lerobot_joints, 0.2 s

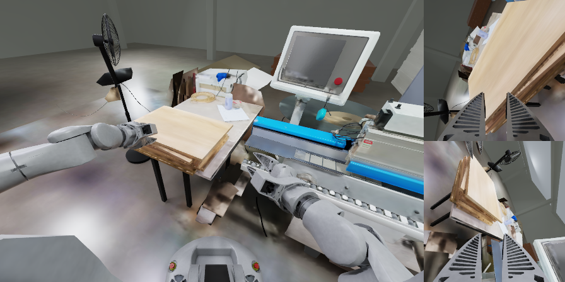R joints -128 -20 -10 -150 -60 -21 26, 213 -125 257, 92 24 -31, 39 -37 84, 44. L joints 67 71 33 -122 -2 41 -13, 425 293 232, 85 -11 -52, -52 -28 -80, 45. Base. Camera -225 26 665, 81 -1 -59, 0 -100 1
{"right_j1.pos": -127.6, "right_j2.pos": -20.0, "right_j3.pos": -10.4, "right_j4.pos": -150.3, "right_j5.pos": -60.0, "right_j6.pos": -21.4, "right_j7.pos": 25.6, "right_grip.pos": 37, "left_j1.pos": 67.3, "left_j2.pos": 71.0, "left_j3.pos": 33.4, "left_j4.pos": -121.9, "left_j5.pos": -1.9, "left_j6.pos": 40.7, "left_j7.pos": -13.3, "left_grip.pos": 37, "forward.pos": 0.0, "left.pos": 0.0, "turn_left.pos": 0.0}

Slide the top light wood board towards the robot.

{"right_j1.pos": -125.9, "right_j2.pos": -21.1, "right_j3.pos": -11.1, "right_j4.pos": -149.4, "right_j5.pos": -61.3, "right_j6.pos": -21.0, "right_j7.pos": 26.6, "right_grip.pos": 38, "left_j1.pos": 62.7, "left_j2.pos": 69.2, "left_j3.pos": 36.8, "left_j4.pos": -118.3, "left_j5.pos": 1.8, "left_j6.pos": 38.7, "left_j7.pos": -16.8, "left_grip.pos": 38, "forward.pos": -0.2, "left.pos": 0.0, "turn_left.pos": 0.0}
